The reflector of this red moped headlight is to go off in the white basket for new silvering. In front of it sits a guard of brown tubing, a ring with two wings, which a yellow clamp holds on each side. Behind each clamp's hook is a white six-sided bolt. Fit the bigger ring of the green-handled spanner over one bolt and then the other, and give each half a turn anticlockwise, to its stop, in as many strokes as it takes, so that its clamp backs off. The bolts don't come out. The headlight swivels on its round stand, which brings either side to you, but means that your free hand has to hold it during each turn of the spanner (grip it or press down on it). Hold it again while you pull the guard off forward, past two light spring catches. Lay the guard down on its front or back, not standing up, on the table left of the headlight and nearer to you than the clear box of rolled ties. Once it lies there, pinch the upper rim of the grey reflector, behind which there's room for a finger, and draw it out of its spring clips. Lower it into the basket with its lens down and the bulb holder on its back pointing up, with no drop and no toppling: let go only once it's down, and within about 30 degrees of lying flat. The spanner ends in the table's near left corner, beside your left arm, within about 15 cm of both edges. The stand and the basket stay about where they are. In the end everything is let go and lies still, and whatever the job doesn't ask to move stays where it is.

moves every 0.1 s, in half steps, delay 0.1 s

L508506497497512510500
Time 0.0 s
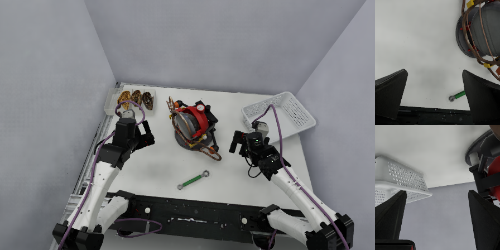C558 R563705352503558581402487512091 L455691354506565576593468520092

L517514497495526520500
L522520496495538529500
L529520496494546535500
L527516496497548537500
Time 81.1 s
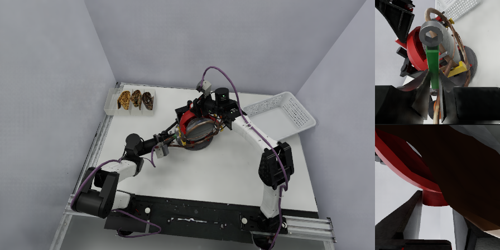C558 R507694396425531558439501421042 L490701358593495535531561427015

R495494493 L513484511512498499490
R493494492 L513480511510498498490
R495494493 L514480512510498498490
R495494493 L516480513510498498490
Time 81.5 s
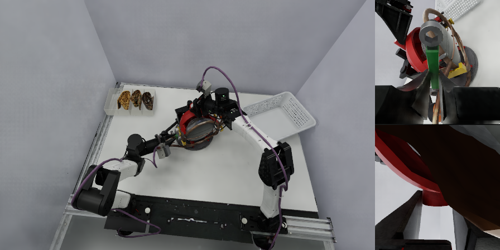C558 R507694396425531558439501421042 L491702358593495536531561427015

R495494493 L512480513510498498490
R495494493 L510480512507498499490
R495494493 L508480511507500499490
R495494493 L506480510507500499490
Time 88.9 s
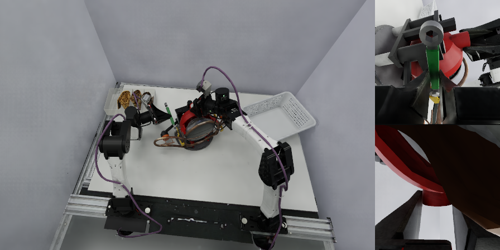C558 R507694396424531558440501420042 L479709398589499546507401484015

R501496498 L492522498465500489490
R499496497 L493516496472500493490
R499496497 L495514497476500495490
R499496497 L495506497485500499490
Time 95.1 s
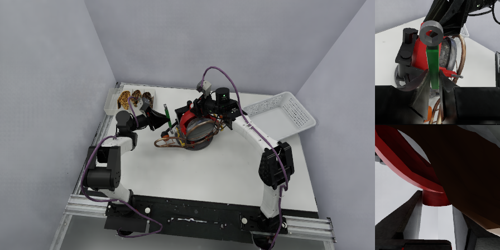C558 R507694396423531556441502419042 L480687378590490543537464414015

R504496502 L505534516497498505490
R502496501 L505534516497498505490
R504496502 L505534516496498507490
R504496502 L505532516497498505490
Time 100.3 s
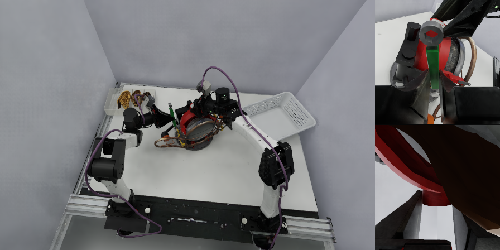C558 R507694396423531556442502419042 L484694385589493546536448422015

R503496504 L479526528447496476490
R504496502 L480528526445496477490
R502496501 L481532524445496477490
R502496501 L481534524443496476490
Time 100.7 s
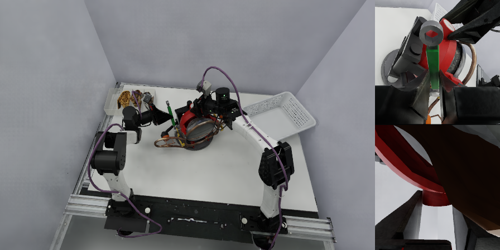C558 R507694396423531556442502419042 L482697389588495547530430435015

R502496501 L482538522441496475490
R504496502 L483540521439496474490
R502496501 L485542517439498474490
R502496501 L486544515439498474490
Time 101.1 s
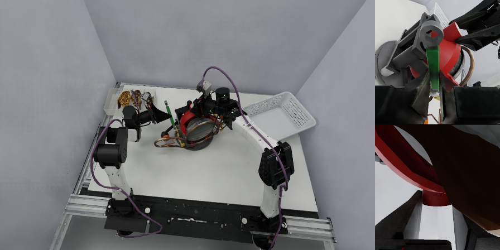C558 R507694396423531556442502419042 L480701393588496548522414454015

R504496502 L488534510453498481490
R504496502 L492532507455498482490
R502496501 L493532505459498484490
R502496501 L491534504457498483490
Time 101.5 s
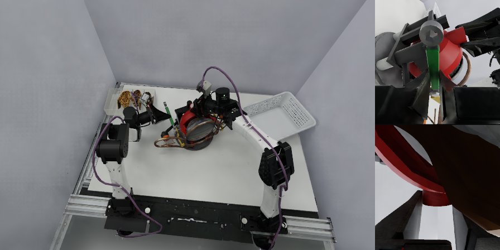C558 R507694396423531556442502419042 L479705396587498548515406469015

R502496501 L492528503464498487490
R502496501 L493526501466498487490
R502496501 L494528499466498487490
R504496502 L494530499461498485490
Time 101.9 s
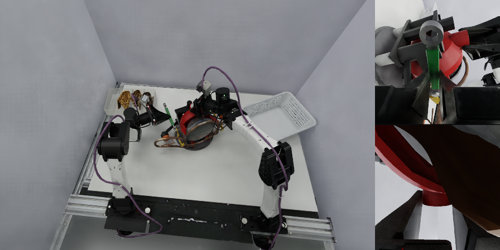C558 R507694396423531556442502419042 L478708397587499549510403480015

R502496501 L494532499461498485490
R504496502 L495526497466498487490
R504496502 L496520498473498491490
R504496502 L497516496479498494490
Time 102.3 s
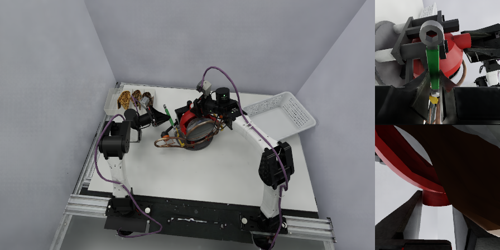C558 R507694396423531556442502419042 L478710397587499549506401487015

R502496501 L497516496480498495490
R504496502 L496516496480498495490
R504496502 L496516496480498495490
R504496502 L497514496482498496490
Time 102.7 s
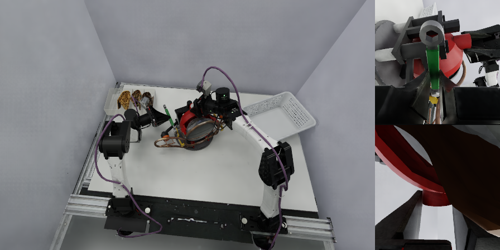C558 R507694396423531556442502419042 L478710397587499549506401489015

R504496502 L497512496484498496490
R504496502 L497510496488498496490
R502496501 L497508496490500497490
R504496502 L497506496492500498490
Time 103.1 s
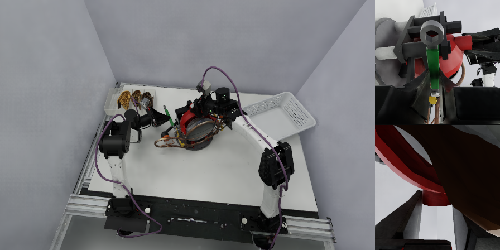C558 R507694396423531556442502419042 L478711397587500550504400493015

R504496502 L497506496494500499490
R504496502 L497506496494500499490
R502496501 L498506495
R504496502500506500490 L500504496
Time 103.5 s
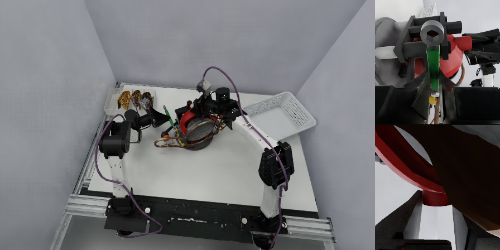C558 R507694396423531556442502419042 L478711397586500550504400494015

R504496502 L500504496
R504496502500506500490 L500504496
R504496502500506500490 L500504496
R504496502500506500490 L501504498
R504496502 L501504498
R504496502500506500490 L501504498
R504496502500506500490 L501504498
R504496502500506500490 L501504498
R504496502500506500490 L499504497
R504496502500506500490 L499504497
R504496502500506500490
R504496502500506500490
R504496502500506500490
R504496502500506500490 L502494496511502505490
R504496502500506500490 L502484496521502511490
R504496502500506500490 L503476495531502513490
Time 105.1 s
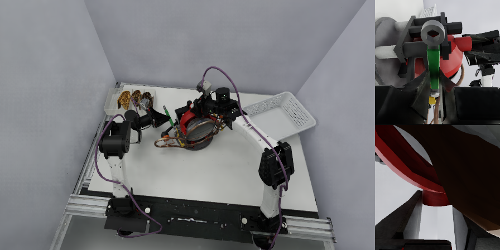C558 R507694396423531556442502419042 L478711397586501551505400495015

R503496504500506500490 L504470493540502518490
R503496504500506500490 L503470495541502516490
R503496504500508500490 L503472495539504515490
R503496504500508500490 L502472496537504512490
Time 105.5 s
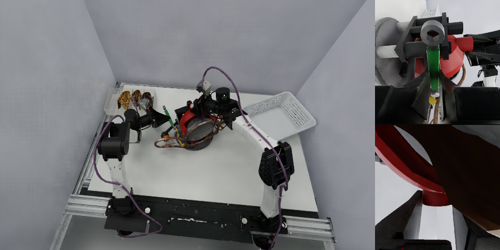C558 R507693396423531555442502418042 L478711397585504552508400494015

R503496504500508500490 L502472496538506510490
R503496504500508500490 L502474496538506510490
R503496504500508500490 L502474496538506510490
R503496504500508500490 L502474496536506509490
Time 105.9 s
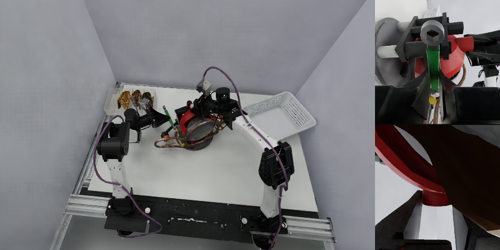C558 R507693396423531555442502418042 L478711397585504552508401493015

R503496504500508500490 L502474496534506508490
R503496504500508500490 L502476496530504506490
R503496504500508500490 L503480499524504505490
R503496504500508500490 L503486499518504504490
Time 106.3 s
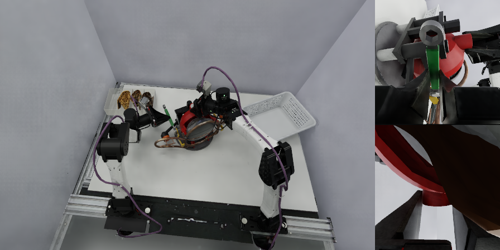C558 R507693396423531555442502418042 L478708396586501551511402483015

R503496504500508500490 L502492501510502503490
R503498504500508500490 L501496503
R503496504500506500490
R503496504500506500490
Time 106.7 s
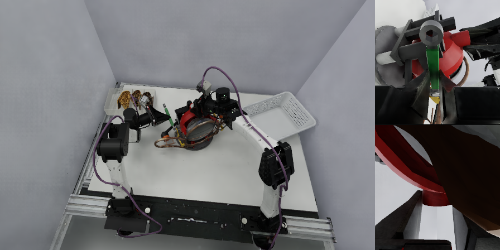C558 R507694396423531556442502419042 L478707396586499550513403477015

R504496502
R504496502
R502496501
R502496501
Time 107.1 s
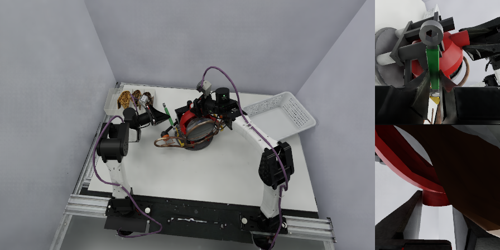C558 R507694396424531557441501420042 L478707396586499550513404476015

R502496501
L501500498498500499490
L499496497500500500490
L494498495
L490498493
L485498490
L480498486
L478498482
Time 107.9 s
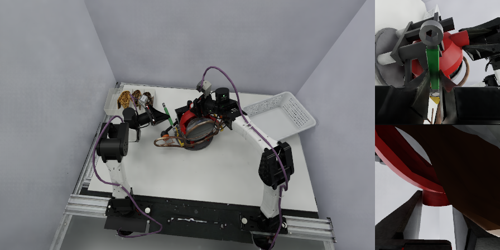C558 R507694396424531557440501420042 L477707396586499551513404476015

L475500479
L473500478
L474498480
L453486496501486498490
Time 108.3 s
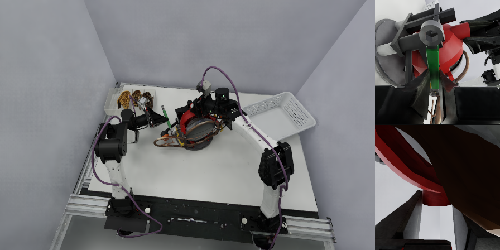C558 R507694396425531558440501420042 L475709392589501547512403478015

L433478504499476497490
L423460506499472497490
L422444508500470496490
L429428512497470496490
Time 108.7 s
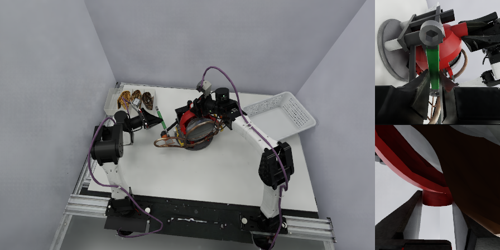C558 R507694396425531558440501420042 L466705391585500552514404478015

L433420513494468495490
L445438515492472494490
R506498501500514500490 L447460538479470503490
R512498504499530502490 L448484563465466512490
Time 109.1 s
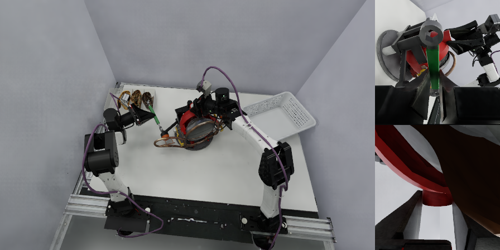C558 R507694396425531558439501421042 L459694390581499558516404476015

R515498505499544502490 L444496563455464522490
R517498506499550502490 L439498550453464530490
R521500508499554502490 L440514512448466537490
R521500508499556502490 L443532485443470538490
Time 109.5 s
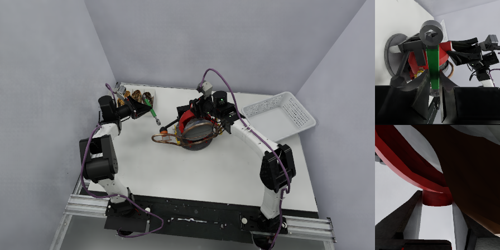C558 R508693397438531572425502434042 L455688397575516564527404492015

R521500506499558502490 L445542453439474541490
R523500507497558501490 L446544428440480544490
R522500504499558502490 L445540410445484544490
R523500503499556502490 L445534399448488546490
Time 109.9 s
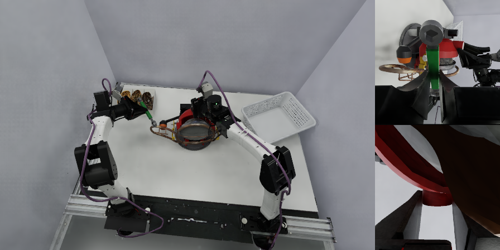C558 R510694398457531585411501455042 L450690391567542561543411515015

R520500501499546502490 L454530414459490538490
R520500501497546501490 L448530416463494542490
R520500501497548501490 L439530416466496546490
R519500503497544501490 L442526433472494542490
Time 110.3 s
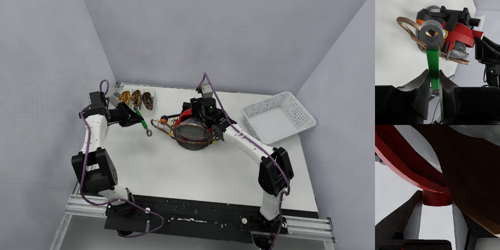C558 R511693398473530591404501471042 L446693379559561553556422528015

R521500504497550501490 L426530443479492547490
R520500505499556502490 L415538451484490555490
R521500506499560502490 L399548456482488558490
R522500504499564502490 L392556457481484560490
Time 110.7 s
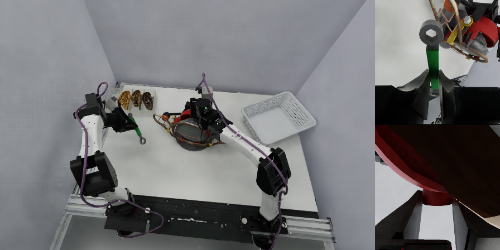C558 R513693398489532594401501489042 L439696373546574549569436533015

R520500505502554501490 L409550463480486548490
R519498503502554501490 L411556455477484546490
R519498498504554500490 L413562445470484546490
R518498500504552500490 L419562444470482541490
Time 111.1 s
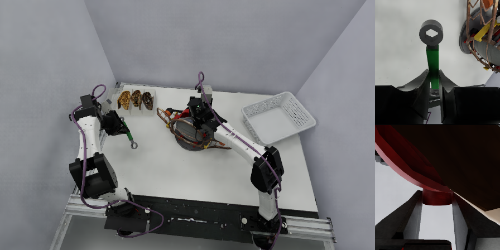C558 R514694399507534594400501507042 L429702369529584546579452538015

R515498501507542499490 L416562436468482542490
R513498502507530499490 L415562428466482541490
R512498504507524499490 L420556428467482539490
R510498503507522499490 L421556420463484538490
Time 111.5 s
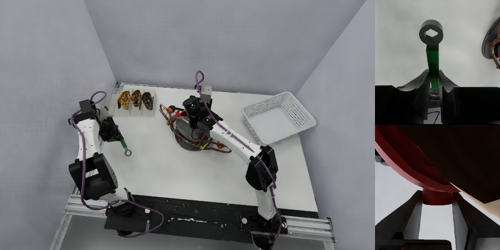C558 R515694398515534593401501516042 L421710363515592538582468547015

R509498504507520499490 L424554415462484537490
R511498505507520499490 L427554410460484536490
R509498504507520499490 L434556400458486530490
R509498504507520499490 L441556394457490528490
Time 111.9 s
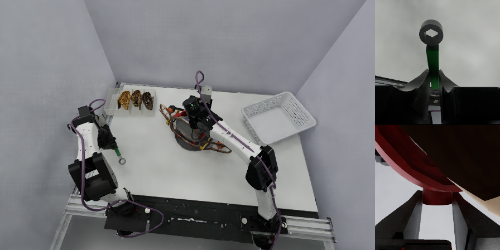C558 R515693398515534593401500516042 L415717355503597526583483553015

R509498504507520499490 L446556388457492523490
R511498505507520499490 L455540411465492521490
R511498505507520499490 L456548422471494517490
R509498504507520499490 L455558433478496513490
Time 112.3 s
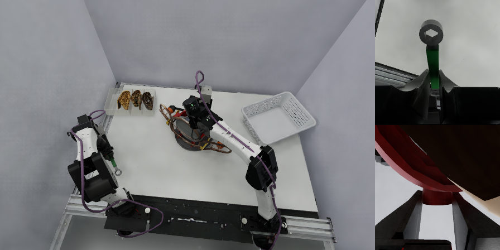C558 R515693398515534593401500516042 L411724345499599513583494556015

R509498504507520499490 L458558441480496513490
R511498505507520499490 L456560453485496513490
R511498505507520499490 L454558470488498514490
R511498505507520499490 L455562473491496513490
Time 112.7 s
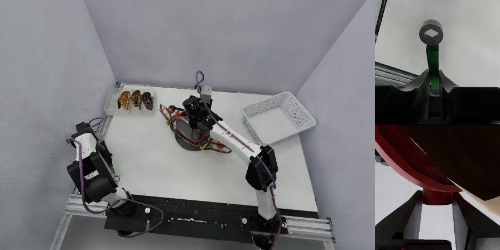C558 R515693398515534593401500516042 L408732340498599512583495556015

R511498505507520499490 L458560472489496513490
R509498504507520499490 L462546472487496512490
R509498504507520499490 L470538476487496512490
R511498505507520499490 L474536476487494509490
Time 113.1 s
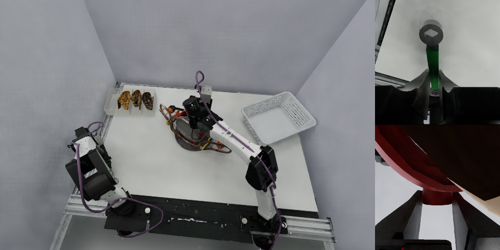C558 R515693398515534593401500516042 L405737340496599513583496555015

R509498504507520499490 L479536471485494508490
R509498504507520499490 L481538470485494508490
R511498505507520499490 L484532470485494508490
R509498504507520499490 L484532470485494508490
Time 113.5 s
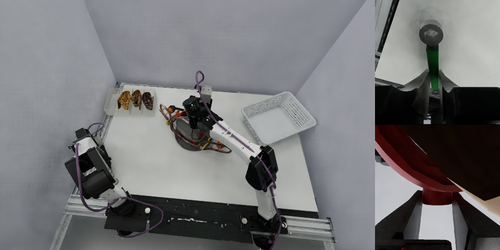C558 R515693398515534593401500516042 L405741340496599514583496555015

R511498505507520499490 L483532471483494507490
R511498505507520499490 L484530470483494507490
R509498504507520499490 L485526468483492507490
R509498504507520499490 L485520468483492507490
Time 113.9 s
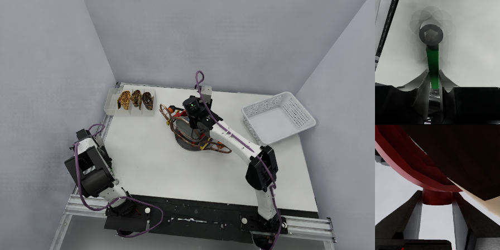C558 R515693398515534593401500516042 L404743340496599514583496555015

R511498505507520499490 L485516468483492507490
R511498505507520499490 L485516468483492507490
R509498504507520499490 L485516468483492507490
R511498505507520499490 L488514470486494506490
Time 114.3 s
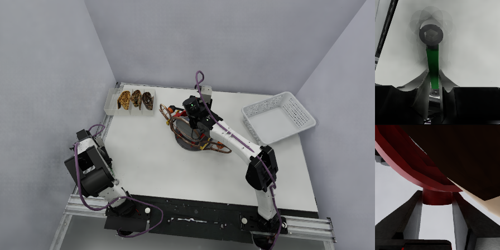C558 R515693398515534593401500516042 L404743340496599512583497556015

R509498504507520499490 L490510475488494505490
R511498505507520499490 L492504485491496504490
R511498505507520499490 L494504486493498505490
R511498505507520499490 L496504489495498502490
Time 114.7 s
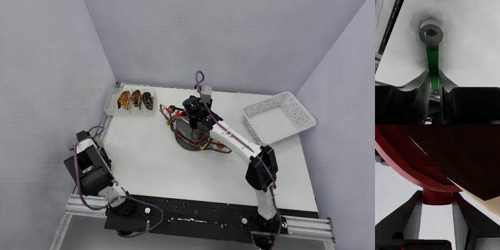C558 R515693398515534593401500516042 L403744338493599509582501557015

R509498504507520499490 L499504493
R509498504507520499490 L503502495
R511498505507520499490 L502502496
R509498504507520499490 L504502497
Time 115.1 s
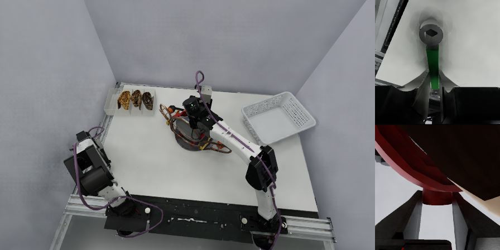C558 R515693398515534593401500516042 L402744337493599508582502558015

R511498505507520499490 L504502497
R511498505507520499490 L504502497
R509498504507520499490 L504502497
R511498505507520499490 L504502497
R511498505507520499490 L504502497
R511498505507520499490 L504502497
R511498505507520499490 L504502497
R509498504507520499528 L503502499498502499523
R511498505507520499528 L503502499498502499523
R511500505506520496524 L503500499500500500521
R520526505498516490500 L513502506503502495500
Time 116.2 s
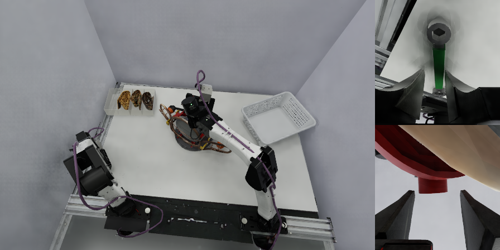C558 R513687398517529594402493520069 L401745335490599505581506558036

R526548506492512485500 L513502509504502493500
R520556505488506483500 L513502509504502493500
R509554504489502486500 L513502509504502493500
R500540504490484488500 L513482509504502493500
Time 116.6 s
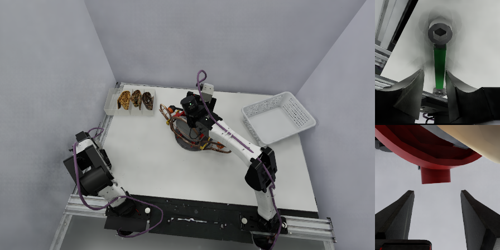C558 R515688398523528593403496525069 L401745335490599505581506558036

R498518504492466489500 L514462507505502494500
R496500503496452496500 L514442507504502493500
R494470504503442504500 L512422513506502496500
R491470500502440501500 L523412538510506512500
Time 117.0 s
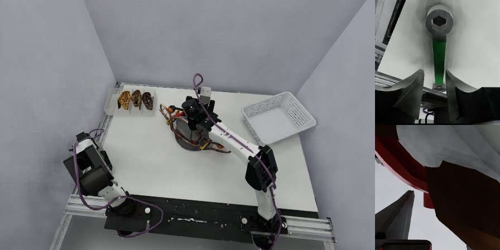C558 R516694399513531594401501513069 L403743333494600500581505558036

R485470499504440502500 L542412559513510524500
R477472497504444502500 L559422561510512530500
R475474496505444503500 L565426562513508533500
R475474492504442502500 L559426556518502536500
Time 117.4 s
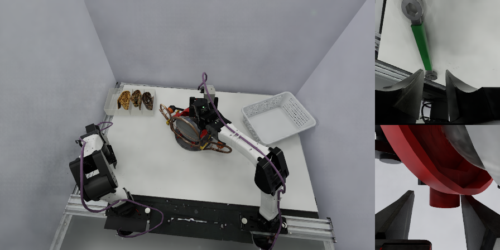C558 R517694399495532595400502494069 L412735338484599501586513549036

R476474490505444503500 L555426556523500538500
R476474486504444502500 L558420558531500536500
R477474484504444502500 L558418558537498534500
R478476482504446502500 L557420555537498530500
